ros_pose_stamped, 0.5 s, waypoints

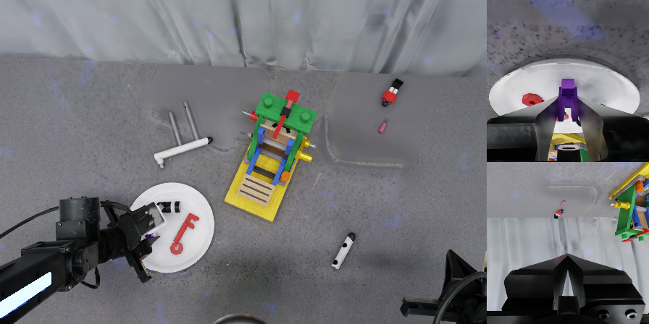R 249 -279 276, 80 -9 -59, 10 99 -1, 0. L 322 188 26, 25 -43 -87, 86 51 0, 22. Camera 235 0 768, 31 -1 -95, -2 -100 0
right_pose: {position: {x: 0.2492, y: -0.2794, z: 0.2763}, orientation: {x: 0.043, y: 0.891, z: -0.026, w: 0.452}}
right_gripper: {position: 0.0000}
left_pose: {position: {x: 0.3225, y: 0.1883, z: 0.0262}, orientation: {x: 0.479, y: 0.839, z: -0.128, w: 0.225}}
left_gripper: {position: 0.0216}

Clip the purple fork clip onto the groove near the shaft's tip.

right_pose: {position: {x: 0.3018, y: -0.2426, z: 0.2978}, orientation: {x: -0.089, y: 0.863, z: 0.002, w: 0.497}}
right_gripper: {position: 0.0352}
left_pose: {position: {x: 0.3255, y: 0.1851, z: 0.0674}, orientation: {x: 0.407, y: 0.874, z: -0.167, w: 0.208}}
left_gripper: {position: 0.0000}
